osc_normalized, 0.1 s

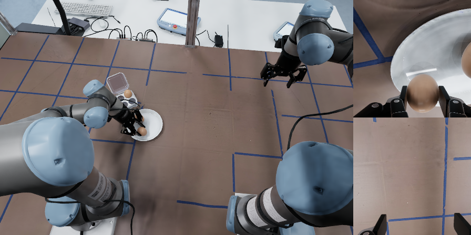R 515 -354 285, -11 -5 -99, -4 -100 6, 88. L 367 210 49, -14 -51 -85, 97 -26 0, 43. Camera -18 12 933, 47 3 -88, 9 -100 1

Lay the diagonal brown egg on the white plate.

[0.000, 0.000, 0.000, 0.000, 0.000, 0.000, -1.00, 0.000, 0.000, 0.000, 0.000, -0.002, -0.009, -0.29]
